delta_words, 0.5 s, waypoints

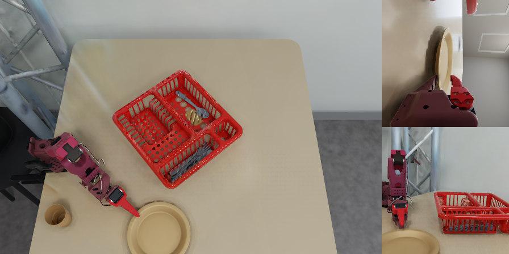R -154 881 181, 76 26 -60, 20 -96 -17, 21. Camera 912, -1 90 44, 100 1 0

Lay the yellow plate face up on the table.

R left 22 up 20 away 16 tipaway 2 tipleft 2 open 1
